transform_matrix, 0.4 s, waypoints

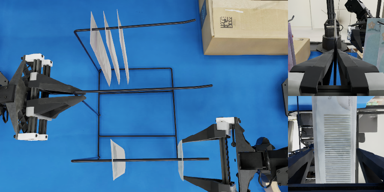R -155 -80 191, -2 91 -41, -100 -2 0, 60. L -49 122 260, 4 -98 17, -100 -4 0, 2. Camera -150 5 680, 23 0 -97, 1 -100 0
right matrix: 0.011 -1.000 -0.016 -0.155 -0.415 -0.019 0.910 -0.080 -0.910 -0.004 -0.415 0.191; gripper: 0.060
left matrix: -0.009 -0.999 0.036 -0.049 0.172 -0.037 -0.984 0.122 0.985 -0.002 0.172 0.260; gripper: 0.002

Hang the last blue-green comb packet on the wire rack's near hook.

right matrix: 0.007 -1.000 -0.015 -0.155 -0.323 -0.016 0.946 -0.017 -0.946 -0.002 -0.323 0.193; gripper: 0.048
left matrix: -0.010 -0.999 0.037 -0.049 0.172 -0.038 -0.984 0.122 0.985 -0.003 0.172 0.260; gripper: 0.000
